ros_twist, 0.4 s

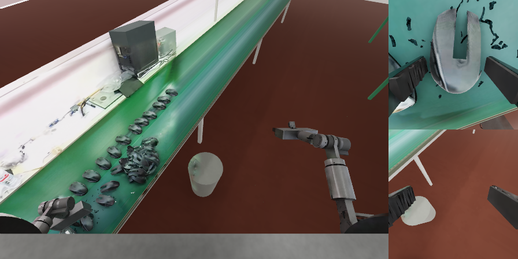R 699 -505 337, 73 0 -69, 1 -100 0, 96. L 298 602 24, 6 -9 -99, 56 -82 10, 73. Base. Camera 63 2 1153, 61 -1 -79, 0 -100 1

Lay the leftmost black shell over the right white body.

right_twist: {linear: {x: 0.000, y: 0.000, z: 0.000}, angular: {x: 0.00, y: 0.00, z: 0.00}}
right_gripper: {position: 0.095}
left_twist: {linear: {x: 0.002, y: 0.000, z: -0.001}, angular: {x: 0.00, y: 0.00, z: -0.02}}
left_gripper: {position: 0.059}
cmd_vel: {linear: {x: 0.000, y: 0.000}, angular: {z: 0.000}}
